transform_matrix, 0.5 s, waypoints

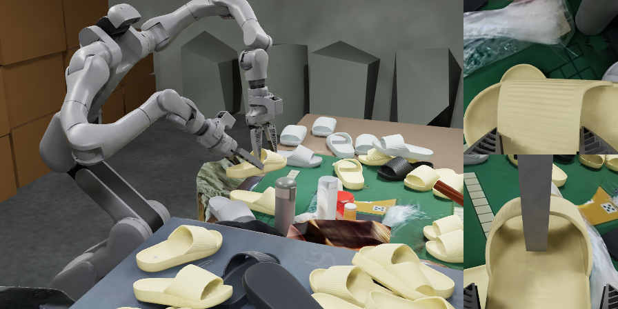R 475 6 200, 47 58 -67, 86 -46 20, 107. L 512 88 214, 17 -8 -98, -48 -88 -1, 67. Camera 1026 -1664 879, -32 88 -34, 94 34 0
right matrix: 0.191 0.863 0.467 0.475 0.671 -0.462 0.579 0.006 0.716 0.203 -0.668 0.200; gripper: 0.107
left matrix: 0.861 -0.480 0.172 0.512 -0.473 -0.877 -0.081 0.088 0.189 -0.012 -0.982 0.214; gripper: 0.067

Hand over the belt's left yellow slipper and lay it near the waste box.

right matrix: 0.167 0.900 0.403 0.453 0.758 -0.379 0.532 -0.049 0.631 0.216 -0.745 0.231; gripper: 0.109
left matrix: 0.751 -0.641 0.161 0.519 -0.641 -0.765 -0.059 0.134 0.161 -0.059 -0.985 0.190; gripper: 0.060
